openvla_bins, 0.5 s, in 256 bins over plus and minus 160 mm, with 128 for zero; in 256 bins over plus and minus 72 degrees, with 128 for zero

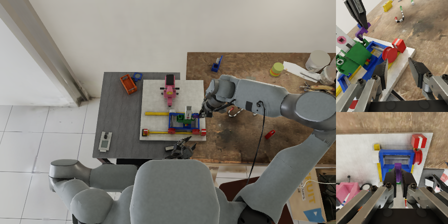R 153 20 1204, -25 38 89, -3 91 -40, 11. L 117 137 1202, 55 -43 72, 59 80 2, 36. Camera 1229, -1 -40 -91

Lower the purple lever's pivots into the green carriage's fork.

124 129 131 127 128 127 0 128 128 128 128 128 128 93
